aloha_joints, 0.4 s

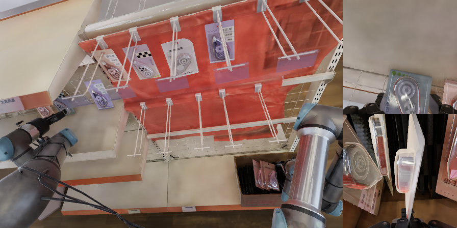R joints 63 -1 118 -238 -84 -17, 490 -366 209, 50 -13 -85, 15 99 -6, 3. L joints 128 -69 102 -178 -124 11, 577 731 857, 87 -2 -49, -7 98 -17, 70. Camera -1 -4 1478, 59 21 -78, 1 -97 -26
[2.235, -1.196, 1.787, -3.103, -2.157, 0.189, 0.79, 1.106, -0.013, 2.058, -4.155, -1.457, -0.294, 0.03]

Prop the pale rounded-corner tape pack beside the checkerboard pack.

[2.236, -1.203, 1.789, -3.103, -2.158, 0.189, 0.80, 1.103, -0.030, 2.076, -4.158, -1.455, -0.296, 0.00]
